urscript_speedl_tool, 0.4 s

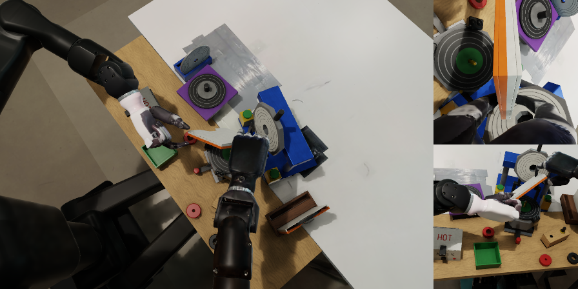R 53 701 207, -5 84 54, 13 -53 84, 12, tips -19 89 179, -20 123 189, -27 87 128, -44 92 126, -64 97 121. L -84 701 224, 99 2 -11, -11 52 -85, 32, tips -2 101 164, -4 156 169, 13 111 115, 30 104 112, 46 110 111. Camera 917, -1 96 27, 100 1 0

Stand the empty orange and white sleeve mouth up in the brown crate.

speedl(in_tool([0.000, -0.002, 0.001, 0.00, 0.00, 0.00]), a=5) # right
rq_move(255) # right
set_thumb([0.000, 0.000, 0.000]) # right
set_index([0.000, 0.000, 0.000]) # right
set_middle([0.000, 0.000, 0.000]) # right
set_ring([0.000, 0.000, 0.000]) # right
set_little([0.000, 0.000, 0.000]) # right
speedl(in_tool([0.000, 0.000, 0.000, 0.00, 0.00, 0.00]), a=5) # left
rq_move(153) # left
set_thumb([0.000, 0.000, 0.000]) # left
set_index([0.000, 0.000, 0.000]) # left
set_middle([0.000, 0.000, 0.000]) # left
set_ring([0.000, 0.000, 0.000]) # left
set_little([0.000, 0.000, 0.000]) # left
